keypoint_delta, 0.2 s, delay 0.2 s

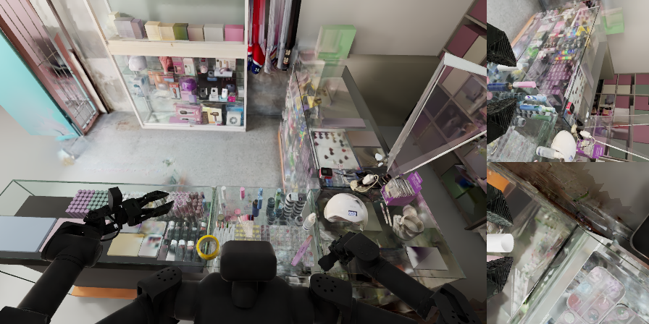R 437 1097 341, 18 98 12, -55 0 83, 38. L -289 768 456, 74 34 59, 62 0 -78, 39. Camera 1114, 0 77 64, 100 0 0

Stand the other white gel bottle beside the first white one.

R513499510497501504502501497 L500500500503501496497500503
